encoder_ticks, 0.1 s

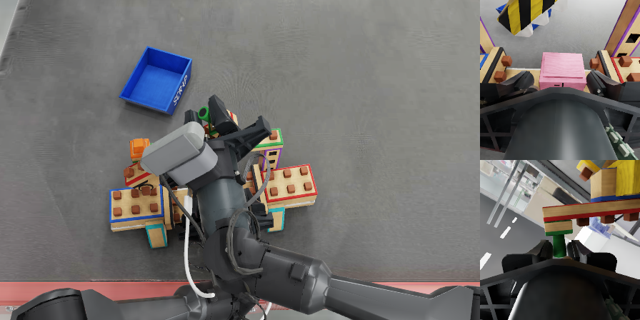R joints 65 91 -74 90 -58 -112, 342 13 314, 98 14 -15, -20 82 -53, 18. L joints -66 111 -63 79 59 51, 315 -9 70, 88 7 -48, 10 -99 5, 70. Camera -6 -4 840, 46 -5 -88, -4 -100 3
2788,3083,1204,3068,1386,768,18,1301,3308,1334,2942,2725,2628,70

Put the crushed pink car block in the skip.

2788,3083,1204,3068,1386,768,14,1300,3307,1333,2947,2752,2647,65
